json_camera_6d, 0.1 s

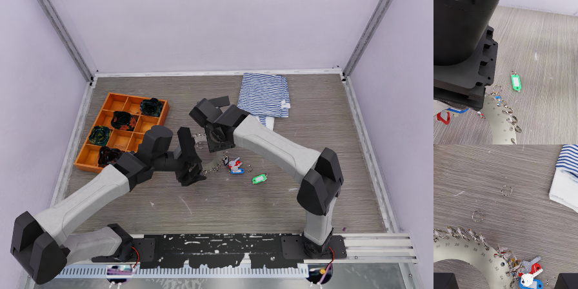R 11 12 898, -7 2 100, 97 -21 7, 27. L -51 79 856, 83 7 55, 26 82 -50, 56. Camera 946, -3 -49 -87
{"right": {"position": [0.011, 0.012, 0.898], "rotation": [-0.215, -0.977, 0.003, 0.974, -0.214, 0.069], "gripper": 0.027}, "left": {"position": [-0.051, 0.079, 0.856], "rotation": [0.493, -0.562, -0.664, 0.265, 0.824, -0.501], "gripper": 0.056}}

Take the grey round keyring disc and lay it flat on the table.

{"right": {"position": [0.011, 0.012, 0.898], "rotation": [-0.215, -0.977, 0.004, 0.974, -0.214, 0.071], "gripper": 0.000}, "left": {"position": [-0.039, 0.075, 0.863], "rotation": [0.477, -0.566, -0.672, 0.277, 0.822, -0.497], "gripper": 0.055}}
